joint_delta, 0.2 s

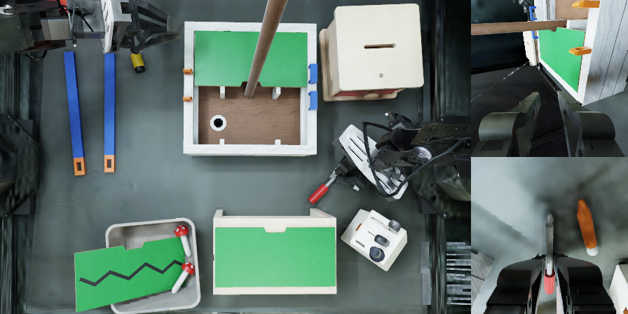R joints -11 -10 63 39 26 91, -18 -222 15, -23 29 -93, -71 -70 -4, 7. L joints 44 -3 46 -119 33 52, 215 85 162, 19 -91 -38, 3 39 -92, 21. Camera -2 3 701, 3 -3 -100, 0 -100 3

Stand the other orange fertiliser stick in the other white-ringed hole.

R502499498495504505493 L500500500500500500501
